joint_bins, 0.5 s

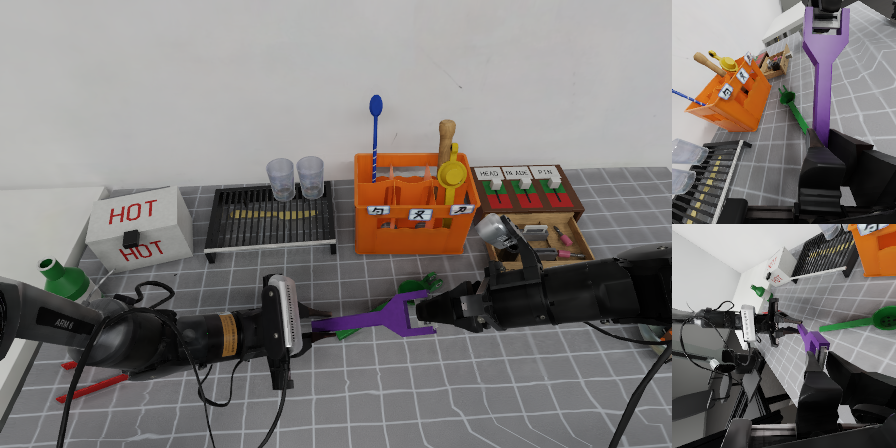R joints 12 89 -35 85 51 -72, 253 -67 155, 17 84 -52, 41 -54 -74, 20. L joints -15 107 -28 62 -52 10, 275 68 79, 33 -80 -50, -89 -9 -44, 18. Camera 11 35 589, 66 2 -75, 0 -100 -3

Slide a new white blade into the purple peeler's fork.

100 113 127 99 150 143 52 128 128 128 128 128 128 0
